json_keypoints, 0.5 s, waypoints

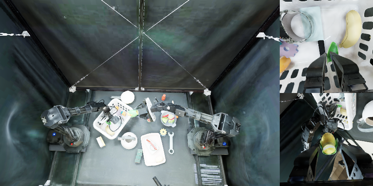R 123 18 283, 1 85 -52, -69 -37 -62, 43. L 140 233 41, -16 -7 -98, -82 56 9, 6. Camera -228 1 1248, 45 0 -89, 2 -100 1
{"right": {"points": [120.9, -84.2, 345.0, 144.1, 29.7, 302.1, 101.0, 6.7, 263.1]}, "left": {"points": [159.2, 242.2, 158.6, 129.5, 240.4, 41.7, 150.6, 226.1, 39.3]}}

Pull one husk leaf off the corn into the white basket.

{"right": {"points": [120.9, -84.1, 345.1, 129.5, 22.0, 288.9, 115.7, 14.7, 276.4]}, "left": {"points": [154.7, 243.5, 144.8, 117.3, 247.8, 29.2, 149.5, 225.7, 24.6]}}
